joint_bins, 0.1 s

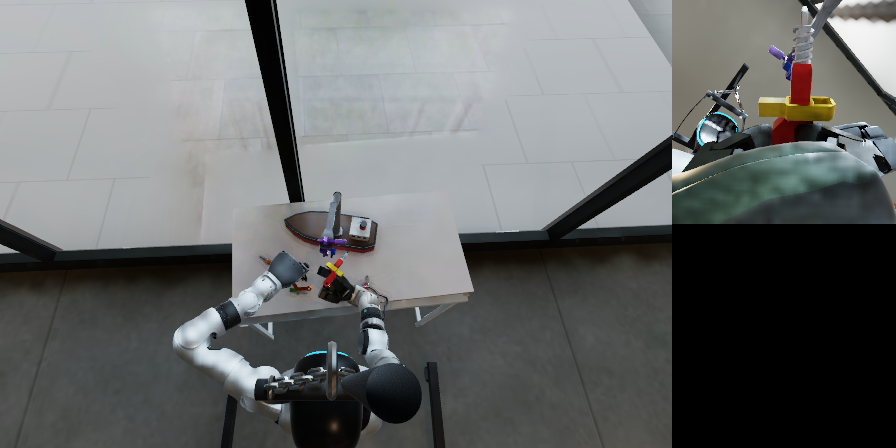R joints -39 5 -22 56 20 39 75, 284 -8 178, -2 12 99, 67 74 -8, 16, tips -28 74 130, -23 92 128, -57 44 58. L joints -73 76 -84 -23 12 14 -2, 286 103 158, -7 -5 -100, 57 -82 0, 9, tips 20 71 119, 21 82 123, 50 34 46. Camera 26 -8 1100, 42 -2 -91, -2 -100 1

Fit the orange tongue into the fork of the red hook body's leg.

128 128 128 128 128 128 128 0 128 128 128 128 128 128 128 128 128 127 126 129 128 127 129 126 0 128 128 128 128 128 128 128 128 128
